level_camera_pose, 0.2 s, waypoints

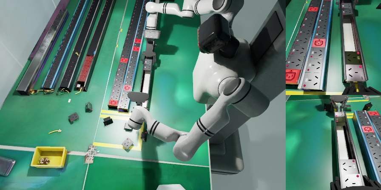R 32 944 809, -7 82 -57, -99 0 12, 61. L -9 960 477, 6 83 56, 99 1 -12, 12. Camera 1014, 0 86 51, 100 0 0
R508736452493582443401500512061 L498740369506583556599501488012

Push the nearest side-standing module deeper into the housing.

R508736452493582443401500513021 L498740372506583556599501488011
